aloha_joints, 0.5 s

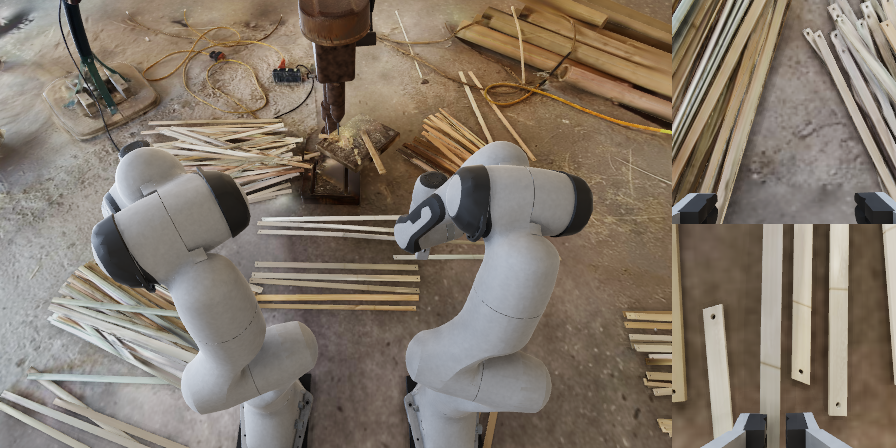R joints -14 24 13 -141 -22 163 -22, 465 -189 45, -1 -2 -100, 100 -6 -1, 10. L joints 24 12 11 -130 -3 142 -8, 440 512 183, 0 0 -100, 100 0 0, 78. Camera -189 29 1140, 54 3 -84, 2 -100 -2
[0.416, 0.202, 0.186, -2.277, -0.060, 2.477, -0.139, 0.99, -0.236, 0.426, 0.224, -2.460, -0.390, 2.846, -0.380, 0.13]

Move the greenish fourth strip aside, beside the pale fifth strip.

[0.416, 0.202, 0.186, -2.277, -0.060, 2.477, -0.139, 0.99, -0.570, 0.442, 0.251, -2.433, -0.370, 2.839, -0.773, 0.00]
